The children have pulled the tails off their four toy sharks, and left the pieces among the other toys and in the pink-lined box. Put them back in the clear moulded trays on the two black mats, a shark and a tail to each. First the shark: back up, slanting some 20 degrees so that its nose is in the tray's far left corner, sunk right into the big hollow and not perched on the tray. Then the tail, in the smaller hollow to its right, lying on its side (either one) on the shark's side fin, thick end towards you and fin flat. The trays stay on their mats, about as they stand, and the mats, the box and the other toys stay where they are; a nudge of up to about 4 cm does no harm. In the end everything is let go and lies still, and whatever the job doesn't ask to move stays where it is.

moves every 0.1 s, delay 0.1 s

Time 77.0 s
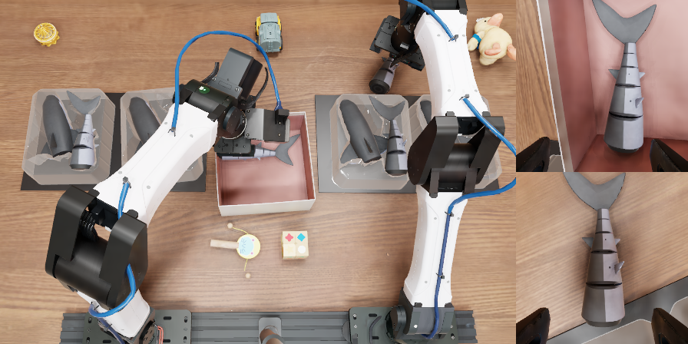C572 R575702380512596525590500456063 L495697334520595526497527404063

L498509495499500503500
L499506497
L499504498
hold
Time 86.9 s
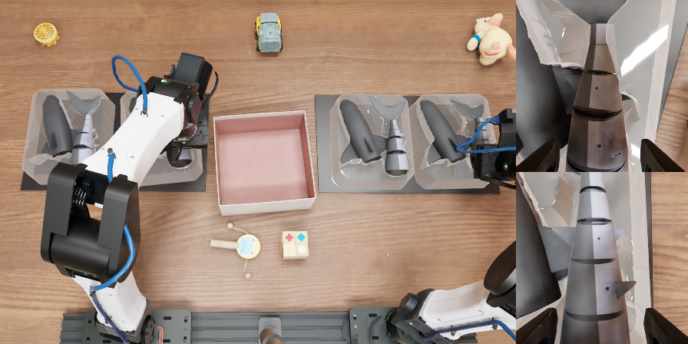C572 R620711326506590543600493499054 L461710334484598515598514514051

R503481506504500498500 L501482507504500499500
R506464512507500495500 L502465514508500498500
R499448511507500496500 L498448513511501497500
R493434510507500496500 L493435511513502497500
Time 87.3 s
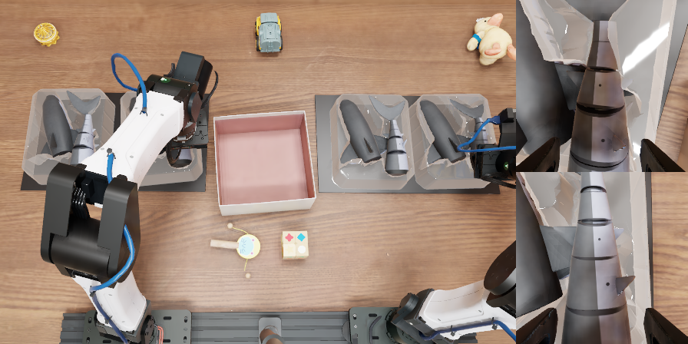C572 R619709325506590542600494499054 L461708334484598514598514514051

R478427509507499498505 L477430497515506495507
R468426507505499499505 L460433486516509495507
R459430505504499501508 L448440478516512494510
R456432505504501501506 L448448477516515494507
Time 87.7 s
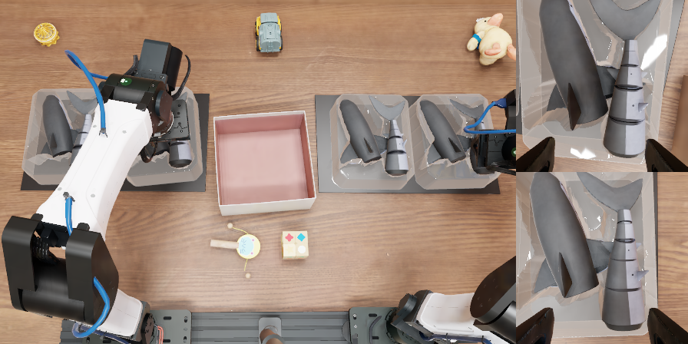C572 R610691326503591542600496501059 L452690331489596527599507514059

R465459502501502502500 L462468484511515495506
R475484499497503503500 L477484491507515496500
R488496497497503502500 L493494497503513497500
R496495500 L499495499502509498500
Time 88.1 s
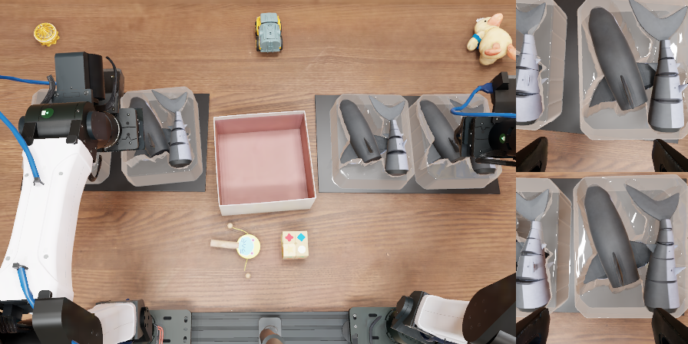C572 R599682325499592539600501501063 L439682326497593536600501507066

R500493502 L502493501503506499500
R500493502 L500493500503504500500
R500493502 L498493500503503500500
R499493502 L498493500503502500500
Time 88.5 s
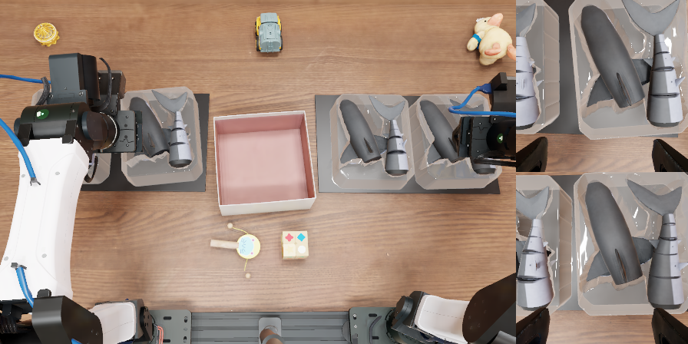C572 R598682325499592538600502500063 L439682326500593536600499501066

R500493502 L499493500503501500500
R500495502 L499493500
R500496501 L499495500
R500498500 L499498501
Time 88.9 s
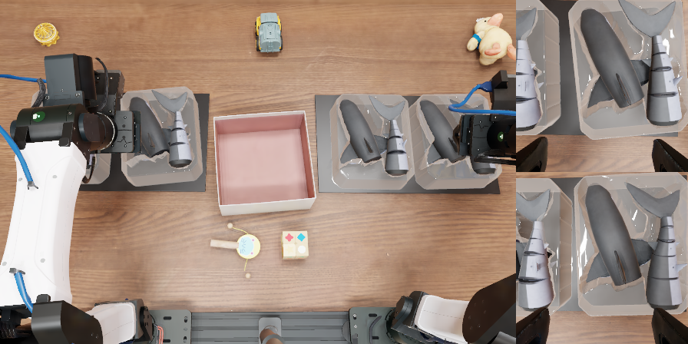C572 R598681325499592539600501500063 L439680326501592538600499500066

hold
hold
hold
hold
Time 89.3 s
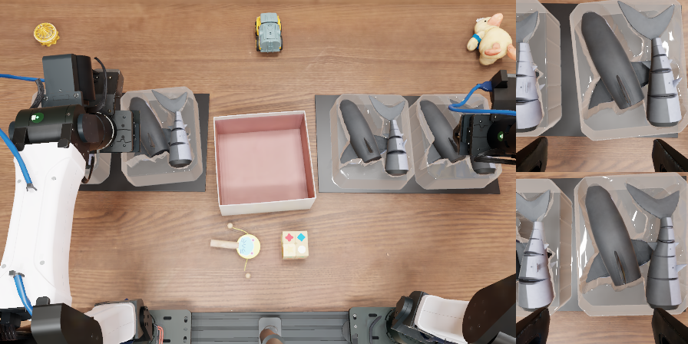C572 R598681325499592539600501500063 L439680326501592539600499500066

hold
hold
hold
hold
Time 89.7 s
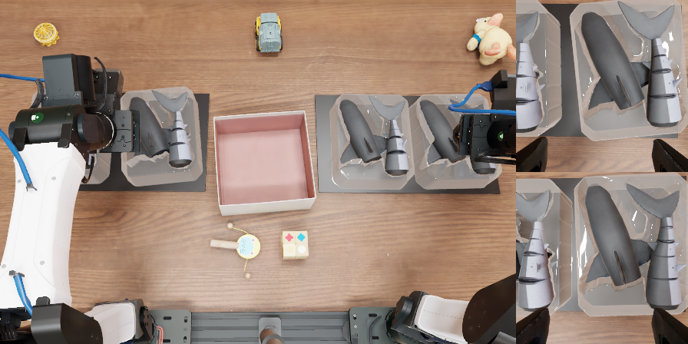C572 R598681325499592539600501500063 L439680326501592539600499500066

hold
hold
hold
hold
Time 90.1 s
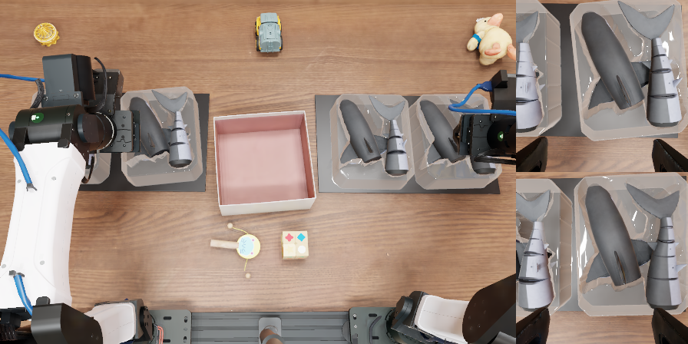C572 R598681325499592539600501500063 L439680326501592539600499500066

hold
